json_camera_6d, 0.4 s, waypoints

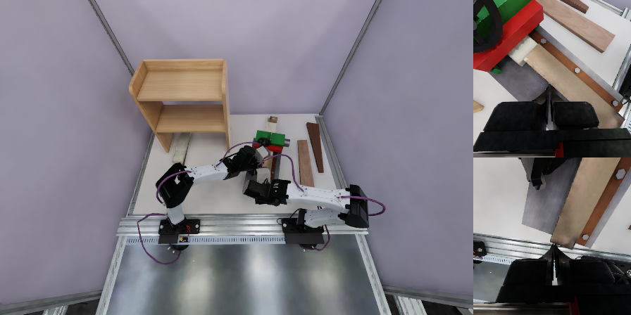R 109 188 874, -11 2 99, 99 -9 11, 0. L 122 53 962, 74 -5 67, 49 72 -49, 0. Camera 964, -1 -52 -85
{"right": {"position": [0.109, 0.188, 0.874], "rotation": [-0.092, -0.996, 0.012, 0.990, -0.090, 0.108], "gripper": 0.000}, "left": {"position": [0.122, 0.053, 0.962], "rotation": [0.460, -0.691, -0.558, 0.489, 0.722, -0.490], "gripper": 0.000}}

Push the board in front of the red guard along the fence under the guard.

{"right": {"position": [0.117, 0.149, 0.892], "rotation": [-0.047, -0.996, -0.078, 0.998, -0.051, 0.047], "gripper": 0.000}, "left": {"position": [0.129, 0.032, 0.968], "rotation": [0.439, -0.674, -0.595, 0.468, 0.736, -0.489], "gripper": 0.000}}
